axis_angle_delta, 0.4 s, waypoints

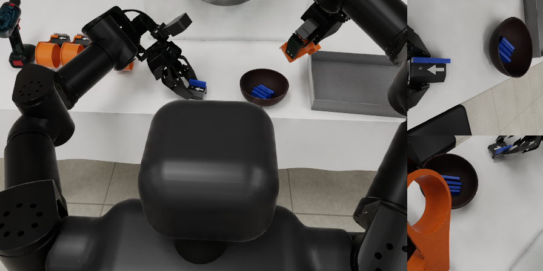R 584 -215 140, 13 37 -92, 74 -66 -15, 75. L 571 63 18, -19 -66 -73, -96 28 0, 39. Camera -216 -22 685, 68 5 -74, 5 -100 -2

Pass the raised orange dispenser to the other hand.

right position: -0.3 6.3 0.9; rotation: 0.77 -0.06 -0.63 10.0; gripper: 3.4
left position: 0.1 0.4 1.0; rotation: -0.98 0.17 -0.04 0.5; gripper: 5.1
